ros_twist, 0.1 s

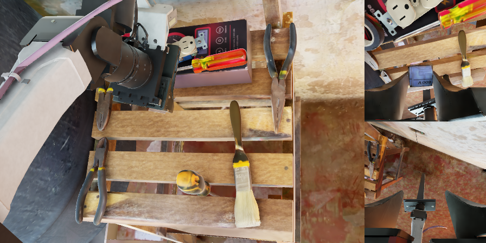R 271 -349 315, 44 0 -90, -1 -100 -1, 87. L 290 164 100, 17 -15 -98, -54 -84 3, 45. Camera 6 12 685, 37 19 -91, -25 -92 -29

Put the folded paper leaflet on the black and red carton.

right_twist: {linear: {x: 0.000, y: 0.000, z: 0.000}, angular: {x: 0.00, y: 0.00, z: 0.00}}
right_gripper: {position: 0.087}
left_twist: {linear: {x: 0.058, y: -0.114, z: 0.038}, angular: {x: 0.03, y: 0.00, z: 0.24}}
left_gripper: {position: 0.041}
